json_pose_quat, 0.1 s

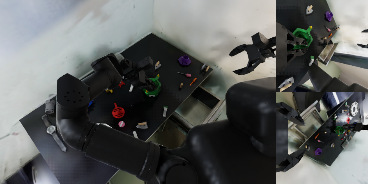R 410 -261 193, 32 48 -82, 94 -25 22, 94. L 422 135 88, -15 -69 -71, -97 23 -1, 7. Camera -29 326 767, 54 -12 -83, -21 -98 1
{"right": {"position": [0.410, -0.261, 0.193], "rotation": [0.088, -0.734, -0.607, -0.291], "gripper": 0.094}, "left": {"position": [0.422, 0.135, 0.088], "rotation": [0.293, 0.574, -0.726, 0.242], "gripper": 0.007}}

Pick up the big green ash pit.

{"right": {"position": [0.412, -0.230, 0.194], "rotation": [0.084, -0.715, -0.629, -0.293]}, "left": {"position": [0.422, 0.126, 0.102], "rotation": [0.281, 0.545, -0.750, 0.248], "gripper": 0.000}}
